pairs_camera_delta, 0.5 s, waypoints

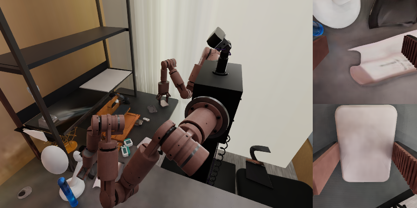R 56 -8 1355, 0 82 57, 89 -27 38, 60. L -292 301 742, -29 72 63, 37 -52 77, 81. Camera 778, 0 -83 -56

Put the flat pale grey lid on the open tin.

R: position x=-1 y=-11 z=-7 rotation rx=+0.3 ry=-0.2 rz=+0.3 grip=-6 | L: position x=+2 y=+2 z=+1 rotation rx=+0.0 ry=+0.1 rz=+0.0
